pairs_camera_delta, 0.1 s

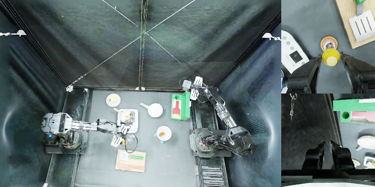R 330 -43 1155, -31 -12 94, -31 95 2, 7. L -123 324 1154, 19 54 82, -44 79 -41, 32. Camera 1263, 3 -43 -90

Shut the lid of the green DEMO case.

R: position x=+46 y=+49 z=+22 rotation rx=-16.0 ry=+0.3 rz=-5.5 grip=+1 | L: position x=+4 y=+2 z=-1 rotation rx=+0.2 ry=+0.5 rz=+0.2 grip=-32
